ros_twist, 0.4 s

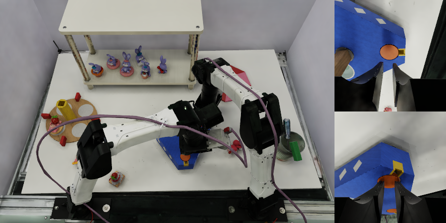R 320 -129 83, -5 -2 -100, -48 -88 4, 16. L 174 -68 120, 3 -25 -97, -100 -2 -2, 16. Camera -178 -6 942, 53 1 -85, 1 -100 -1

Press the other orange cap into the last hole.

right_twist: {linear: {x: -0.003, y: -0.001, z: 0.091}, angular: {x: 0.11, y: -0.23, z: 0.00}}
right_gripper: {position: 0.016}
left_twist: {linear: {x: 0.000, y: 0.000, z: 0.000}, angular: {x: 0.00, y: 0.00, z: 0.00}}
left_gripper: {position: 0.016}
